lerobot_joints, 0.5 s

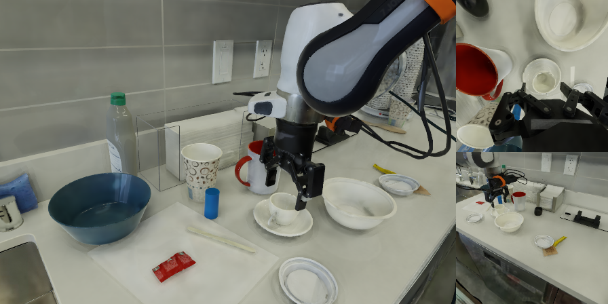R joints 16 8 -8 -135 1 144 -71, 504 71 64, 0 0 -100, -98 18 0, 89. Camera 221 490 396, 66 -61 -44, -65 -76 6
{"j1.pos": 16.1, "j2.pos": 7.9, "j3.pos": -8.0, "j4.pos": -135.4, "j5.pos": 0.8, "j6.pos": 143.5, "j7.pos": -71.5, "grip.pos": 100}

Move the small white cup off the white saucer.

{"j1.pos": 15.9, "j2.pos": 10.8, "j3.pos": -8.0, "j4.pos": -136.3, "j5.pos": 1.8, "j6.pos": 147.3, "j7.pos": -72.9, "grip.pos": 96}
